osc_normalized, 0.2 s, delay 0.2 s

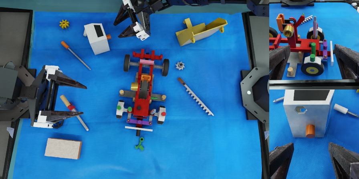R 225 73 65, -29 82 -49, 94 34 0, 48. L -56 153 197, -6 -99 -12, -100 6 2, 62. Camera -136 20 657, 23 -1 -97, 1 -100 1

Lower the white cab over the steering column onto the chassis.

[-0.015, 0.029, -0.014, 0.000, 0.000, 0.000, 0.16, 0.000, 0.000, 0.000, 0.000, 0.000, 0.000, -0.99]
